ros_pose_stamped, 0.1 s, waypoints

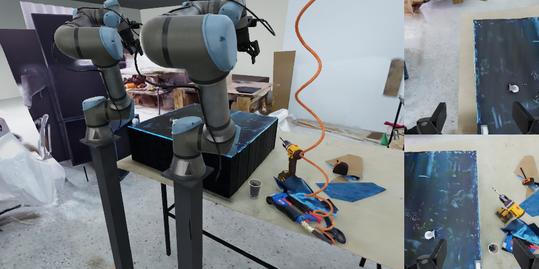R 373 -369 674, 48 -1 -88, 0 -100 0, 87. L 373 365 686, 51 1 -86, -2 -100 -2, 88. Camera -662 -834 769, 77 52 -38, 56 -83 0
right_pose: {position: {x: 0.3732, y: -0.3691, z: 0.6740}, orientation: {x: 0.969, y: -0.001, z: 0.249, w: 0.003}}
right_gripper: {position: 0.0870}
left_pose: {position: {x: 0.3733, y: 0.3648, z: 0.6863}, orientation: {x: -0.965, y: 0.013, z: -0.262, w: 0.008}}
left_gripper: {position: 0.0875}

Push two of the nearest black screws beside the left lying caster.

left_pose: {position: {x: 0.3720, y: 0.3578, z: 0.6763}, orientation: {x: -0.965, y: 0.013, z: -0.262, w: 0.008}}
